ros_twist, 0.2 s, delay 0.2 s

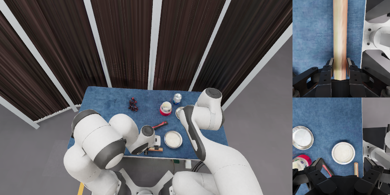R 326 -251 302, 0 0 -100, -100 2 0, 85. L 237 17 26, 0 0 -100, -100 -5 0, 24. Camera -94 16 1158, 57 3 -82, 9 -100 3

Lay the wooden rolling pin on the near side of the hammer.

right_twist: {linear: {x: 0.000, y: 0.000, z: 0.000}, angular: {x: 0.00, y: 0.00, z: 0.00}}
right_gripper: {position: 0.085}
left_twist: {linear: {x: -0.002, y: 0.001, z: 0.002}, angular: {x: 0.00, y: 0.00, z: 0.00}}
left_gripper: {position: 0.034}
